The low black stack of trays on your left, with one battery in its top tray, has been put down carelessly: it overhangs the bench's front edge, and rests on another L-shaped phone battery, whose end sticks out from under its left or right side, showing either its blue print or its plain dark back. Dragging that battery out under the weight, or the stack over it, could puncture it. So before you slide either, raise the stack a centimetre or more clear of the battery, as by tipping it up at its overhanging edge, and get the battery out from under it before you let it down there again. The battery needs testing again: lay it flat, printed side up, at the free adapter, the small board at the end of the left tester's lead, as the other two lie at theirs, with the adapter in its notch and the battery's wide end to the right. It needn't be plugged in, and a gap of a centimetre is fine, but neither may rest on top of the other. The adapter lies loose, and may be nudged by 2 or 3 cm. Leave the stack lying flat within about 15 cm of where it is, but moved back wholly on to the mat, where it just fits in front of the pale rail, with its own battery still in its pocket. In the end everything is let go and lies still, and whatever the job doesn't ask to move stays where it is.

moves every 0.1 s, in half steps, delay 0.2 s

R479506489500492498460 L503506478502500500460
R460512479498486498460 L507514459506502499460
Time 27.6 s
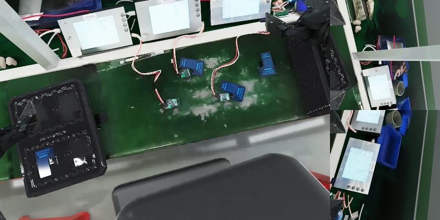C578 R575663354466561572590500543108e600650234 L415660294504557582600501494108e446649177

R425524457497474494465 L514530417510502497460
R400528444497464492480 L515540389512500497460
R387536436495460491495 L514552369509498495460e575372348
R389536436495460491500 L510554366508500497460e531350359
R387534436495460491500 L513558363508502497460
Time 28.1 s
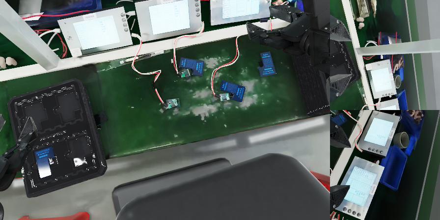C578 R561666347457563565582497557069e603648231 L419662282507548587600502491063e464642160

R389534436495460491500 L516560365508502497464
R389532438495460491500 L523562374509502495476e507416457
R391530438497460492500 L528568381509502495490e499446474
R390532440497460492500 L539580396507504495500
R391532438497460492500 L545590411507504495500
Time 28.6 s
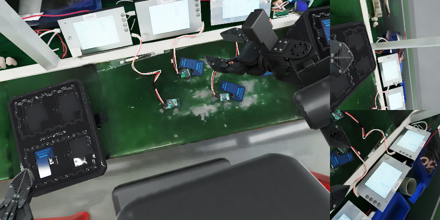C578 R531675329442569542555495584069e609645236 L423674249510535593599502489000e471613137

R390530440497460492500 L540582438506502497500
R390530440497460492500 L536572456504502498500e475526509
R390530442497462492500 L525548475e462512501
R390530442497462492500 L518534482500502498500
R388528440497460492500 L511516493
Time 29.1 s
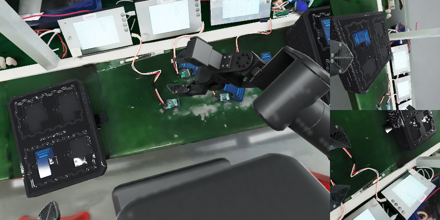C578 R504684314436575519523495597069e605644250 L432692231513529595599501487000e470615138

R390528442499460492500 L504506498e464492494
R390528444499460492500 Le453484490
R390528442497460492500 L504502497
R407522453499466492500 L504502497
R424520463499474494500 Le464488496
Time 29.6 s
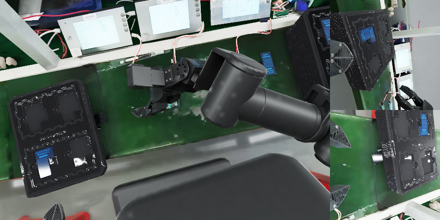C578 R480691300439579497492498600069e591643266 L433694230513529595599501486000e463614137

R448514478500482496500 Le448484494
R465508486500488498500 L506502497
R485504494 L502502498
R494502497 Le478494499
Le476494499
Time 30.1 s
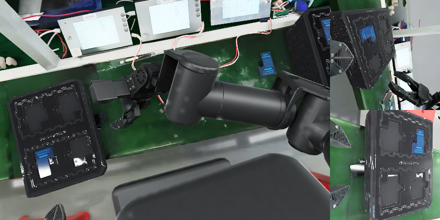C578 R463696291445582483471500596069e576641274 L434695230514529595599500486000e457612136

hold
hold
hold
hold
hold
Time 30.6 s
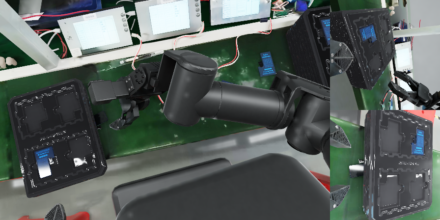C578 R462696291445582483470500596069e575641274 L434695230514529595599500486000e456612136

hold
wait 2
R498504500 L502514502502500500500
R496506500500498500500 L505528505504498500500
R496508500500496500500 L509548509506496499500
R496510502 L512562514508496499500e491570543
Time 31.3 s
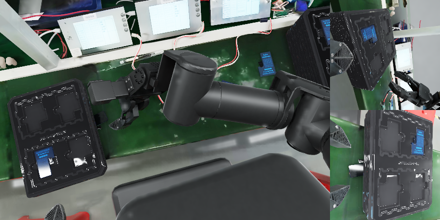C578 R462696291445582483470500595069e575641274 L434696230513528595599500486000e455615138

R496510502500496498500 L514582520512494497500e490596569
R496510500 L515596522512494497500
R496508502500496500500 L515588542510492497500
R496510500 L509572561508492499500
R496510500500496500500 L498538580506496499500
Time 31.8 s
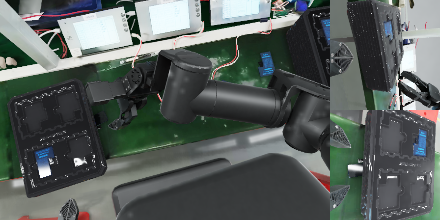C578 R461698291446582481467500594069e573640275 L437714232508520598600500491000e455634152

R496508498e498490514 L493512592e479516528
R496510500500496500500e498488516 L494492566e470496498
R499510506 L501488538
R500512504500496498500 L507486511
R496510500 L504478502
